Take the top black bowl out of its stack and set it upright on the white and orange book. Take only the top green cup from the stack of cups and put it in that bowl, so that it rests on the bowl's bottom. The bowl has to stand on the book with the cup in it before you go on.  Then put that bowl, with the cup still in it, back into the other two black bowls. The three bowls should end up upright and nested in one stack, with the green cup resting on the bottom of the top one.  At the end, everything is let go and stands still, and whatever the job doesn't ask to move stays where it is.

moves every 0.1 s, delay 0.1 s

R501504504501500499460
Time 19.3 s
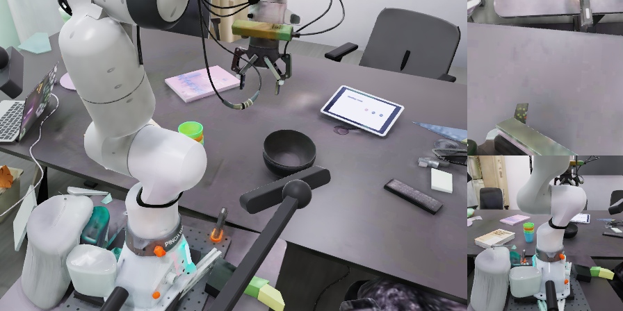C537 R520632489492596472405501530089e463541410

R502508509502500499460
R504521521504500497460
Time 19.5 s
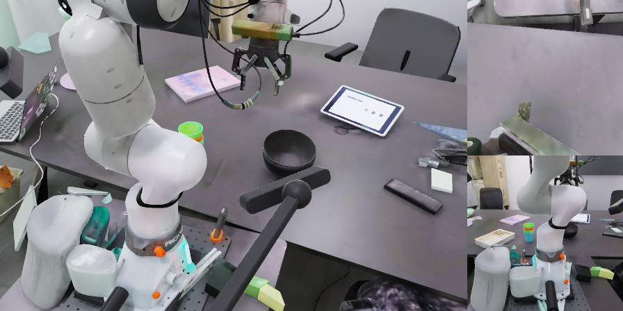C537 R520633490493596472405501530081e463541410

R505532533506501495460
R506546545508501493469
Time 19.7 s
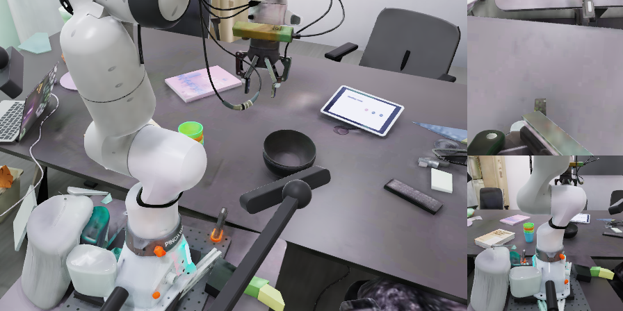C537 R521635492494596474405502530062e463541412

R506555553509502491478
R506559558510502491488
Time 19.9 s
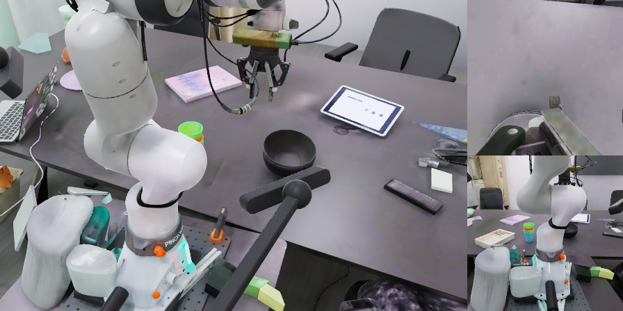C537 R523641499498598479405504530043e465541415

R507561559510502490500
R509560559510502490500
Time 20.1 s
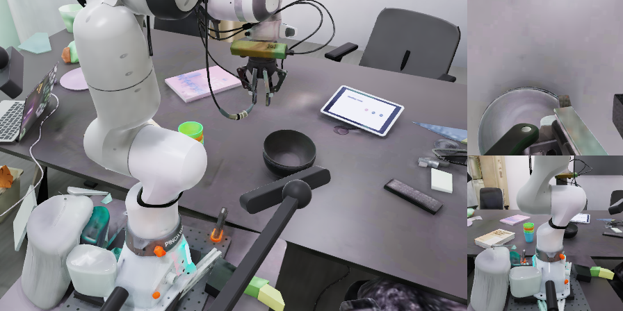C537 R523650507502599484405507531035e467541421

R510560559511502490500
R512559559511502489500
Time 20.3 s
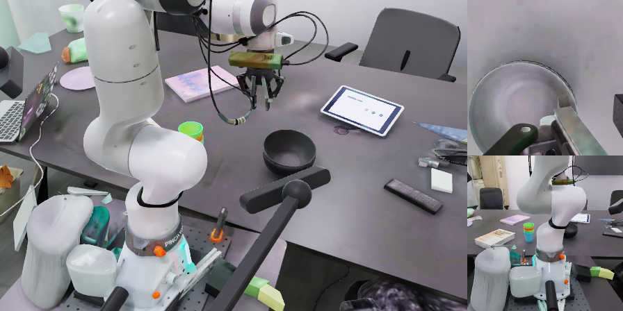C537 R524659516506599490406509532036e469542428

R512559559510502489500
R511554555509502490500
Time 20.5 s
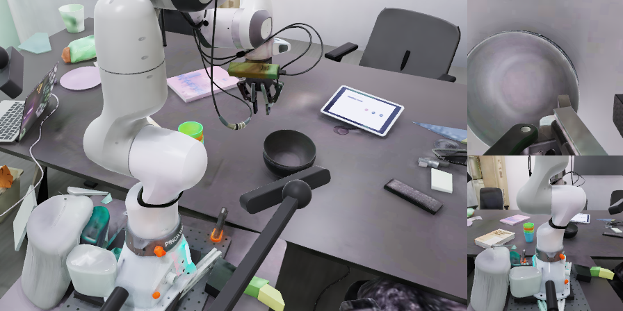C537 R526667525511599495406512533036e472544435

R510548552509501491500
R509535542507501493500
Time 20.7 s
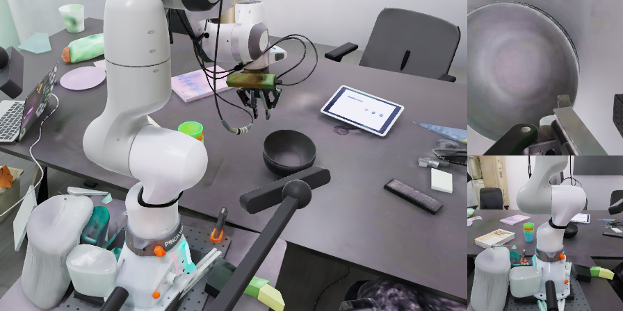C537 R527676532516599500407515534036e475546443

R508524532505501495500
R507511521503501496500
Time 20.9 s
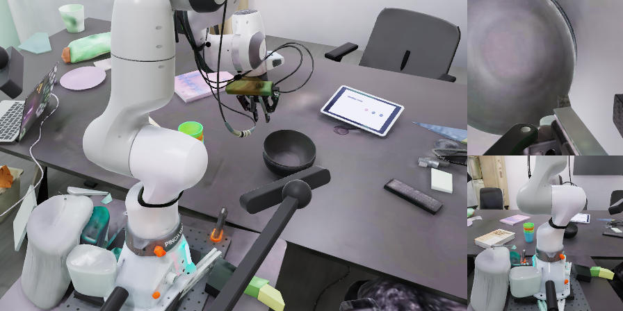C537 R527682537518598503408516535036e477549448

R506503514502501497500
R505498509502501498500
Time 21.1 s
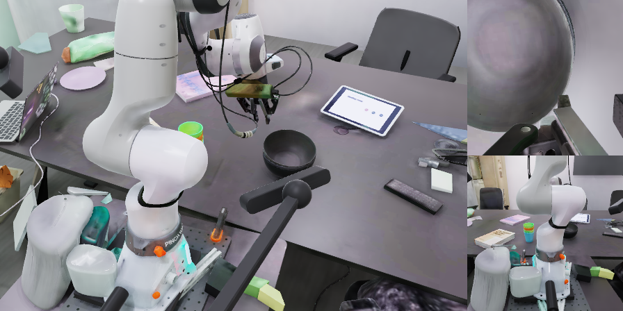C537 R528684540519598504408517535036e477550451

R504497506
R503498505
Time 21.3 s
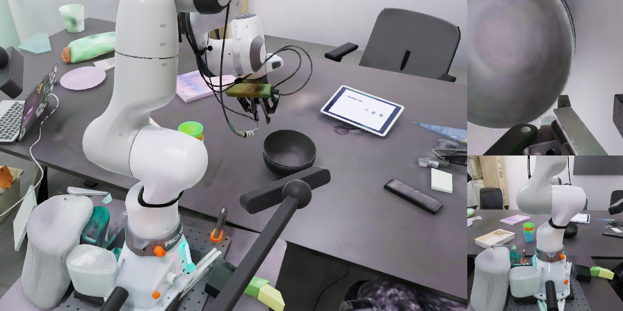C537 R528684541519598504408517535036e478551452

R503498504
R503499503
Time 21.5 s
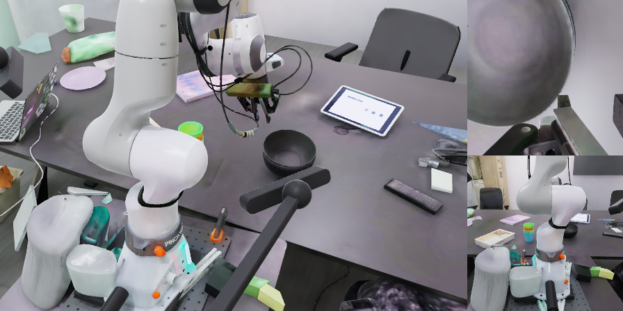C537 R528684541520598505408517536036e478551452

R502500502
hold
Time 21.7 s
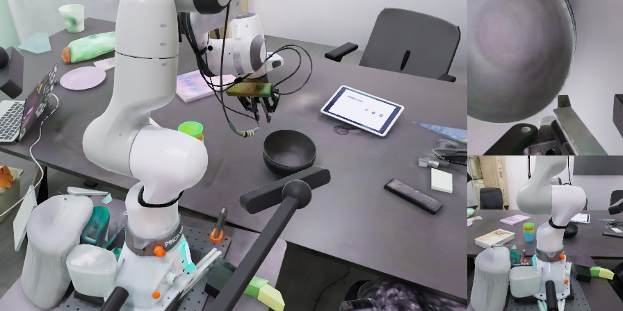C537 R529684541520598505408517536036e478551452

hold
hold
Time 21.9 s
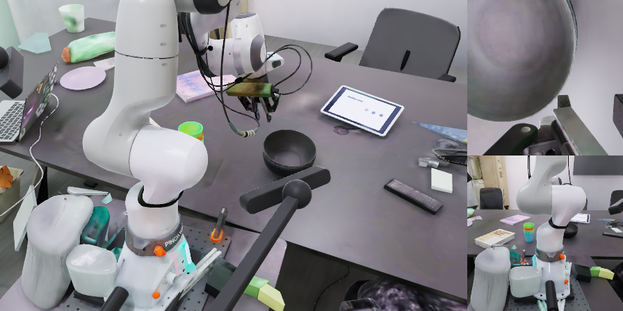C537 R529683542521598505408517536036e478551452

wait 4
R500503494500502500500
R500507488500504500500
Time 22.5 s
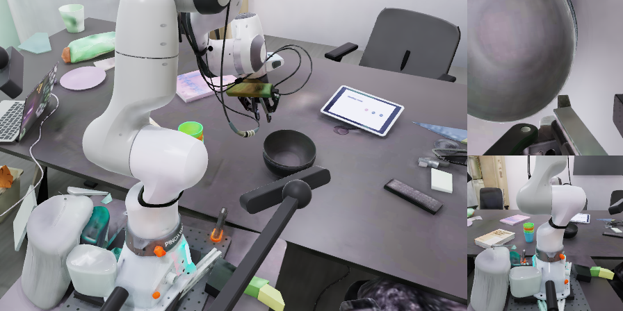C537 R529684542521598505408518536036e478551452

R500515481500507500500
R500523475500508500500
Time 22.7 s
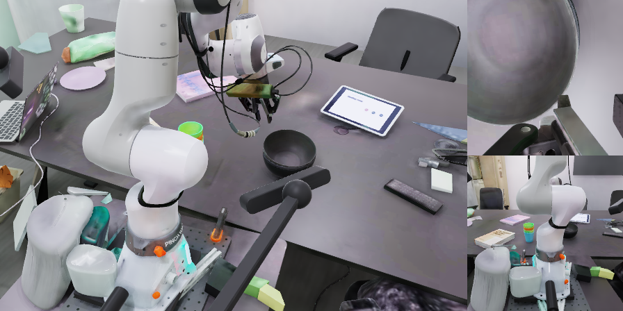C537 R530685541521598505409518538036e478551452

R500528479501506500500
R501531486501503500500
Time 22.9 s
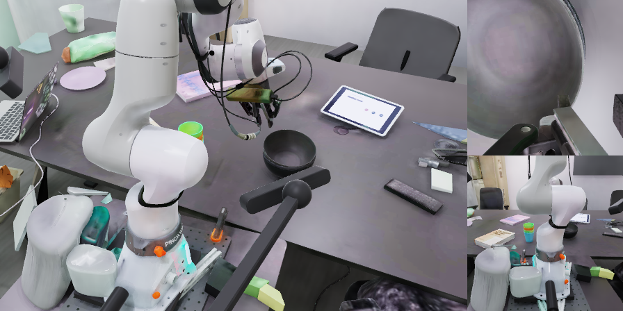C537 R530688538522598504411518542036e478552453

R502530492
R502529496
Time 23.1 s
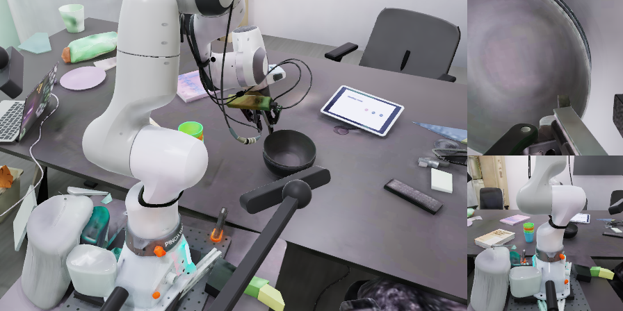C537 R531692536522597504412518543036e479553455

R502524497
R502520498
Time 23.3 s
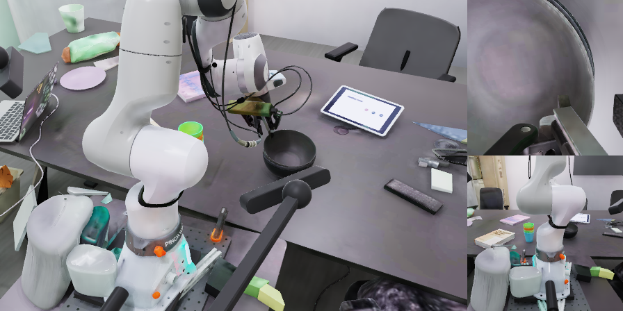C537 R531697536522597504412518544036e480554457

R502512499
R502505500
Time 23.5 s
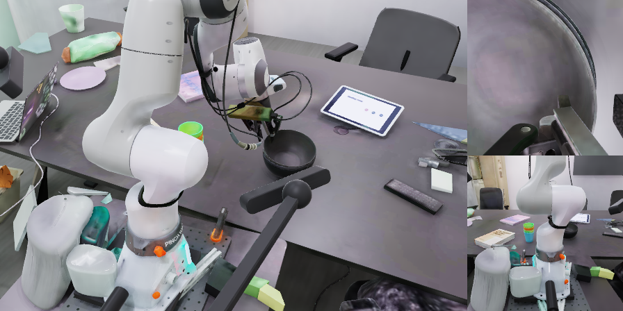C537 R531700535522598504412518544036e481556459

hold
hold
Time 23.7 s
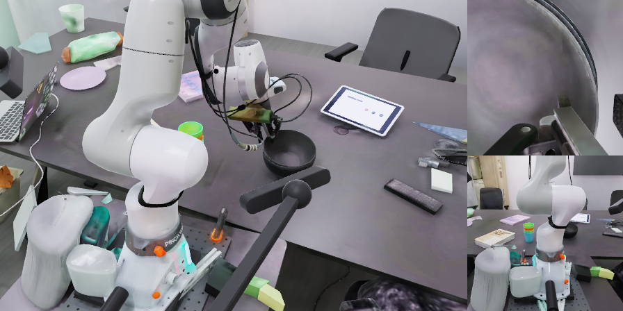C537 R532701535522598504412518544036e481556460

R500499500500500500464
R500500500500500500464
